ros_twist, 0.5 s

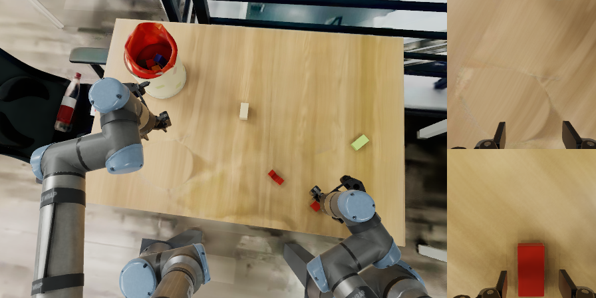R 290 -249 35, 0 0 -100, -66 -75 0, 56. L 441 325 220, -1 0 -100, 51 -86 0, 61. Camera 266 29 1027, 18 9 -98, 13 -99 -7

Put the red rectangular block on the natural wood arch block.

right_twist: {linear: {x: 0.000, y: 0.000, z: -0.015}, angular: {x: 0.00, y: 0.00, z: 0.00}}
right_gripper: {position: 0.057}
left_twist: {linear: {x: 0.000, y: 0.000, z: 0.000}, angular: {x: 0.00, y: 0.00, z: 0.00}}
left_gripper: {position: 0.060}
